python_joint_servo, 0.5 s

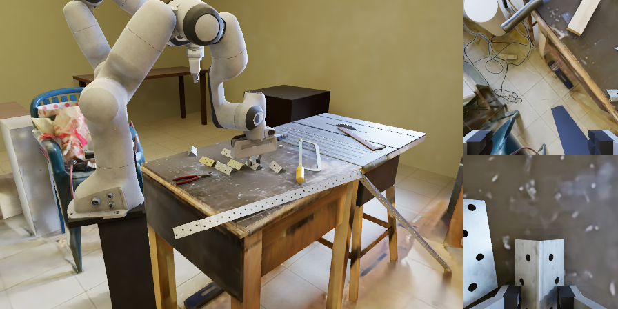R joints -8 37 22 -124 -36 156 -12, 521 -125 18, 2 -1 -100, 99 17 2, 27. L joints -2 -20 15 -147 7 128 68, 404 369 290, 0 0 -100, -28 -96 0, 77. Camera 42 -1251 521, 30 88 -36, 95 -32 0
right.servo_j([-0.148, 0.651, 0.376, -2.166, -0.626, 2.730, -0.218])
right.gripper.move(0.027)
left.servo_j([-0.043, -0.357, 0.261, -2.573, 0.114, 2.226, 1.193])
left.gripper.move(0.077)

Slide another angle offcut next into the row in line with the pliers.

right.servo_j([-0.111, 0.733, 0.402, -2.104, -0.675, 2.712, -0.327])
right.gripper.move(0.028)
left.gripper.move(0.078)
